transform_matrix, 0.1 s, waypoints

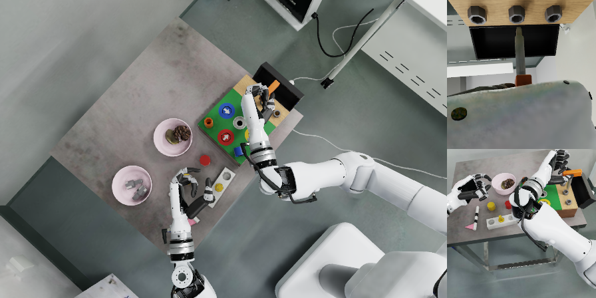R 570 -147 172, 17 -86 -48, 99 14 8, 16, tips -38 130 188, -45 166 207, -50 121 152, -70 125 143, -91 131 136. L 523 138 191, 7 -96 27, 99 4 -12, 24, tips 22 99 201, 22 159 213, 33 118 159, 55 122 155, 77 127 151. Camera 441 145 1001, 12 -11 -99, -69 -73 0
right matrix: 0.002 0.986 0.166 0.570 0.489 0.143 -0.860 -0.147 -0.872 0.083 -0.482 0.172; gripper: 0.016; thumb: -0.038 0.130 0.188; index: -0.045 0.166 0.207; middle: -0.050 0.121 0.152; ring: -0.070 0.125 0.143; little: -0.091 0.131 0.136
left matrix: -0.103 0.992 0.069 0.523 -0.275 0.038 -0.961 0.138 -0.956 -0.118 0.269 0.191; gripper: 0.024; thumb: 0.022 0.099 0.201; index: 0.022 0.159 0.213; middle: 0.033 0.118 0.159; ring: 0.055 0.122 0.155; little: 0.077 0.127 0.151

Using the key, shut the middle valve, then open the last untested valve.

right matrix: 0.007 0.986 0.166 0.598 0.490 0.141 -0.860 -0.143 -0.871 0.087 -0.483 0.180; gripper: 0.000
left matrix: -0.102 0.992 0.069 0.523 -0.280 0.038 -0.959 0.138 -0.954 -0.117 0.274 0.191; gripper: 0.030; thumb: 0.022 0.100 0.201; index: 0.022 0.158 0.213
